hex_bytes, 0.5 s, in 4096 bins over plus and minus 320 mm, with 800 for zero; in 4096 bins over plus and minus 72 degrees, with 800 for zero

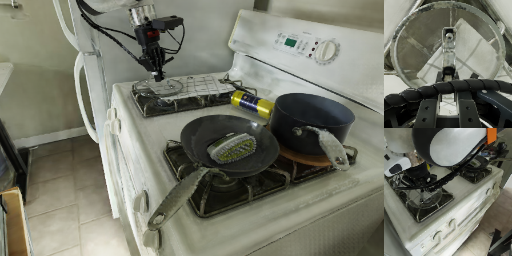R -101 271 757, 24 96 -10, 37 0 93, 16. Camera 354, 2 53 85, 100 -4 0

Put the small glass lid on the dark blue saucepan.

5CA78D6007F88047F4FFF
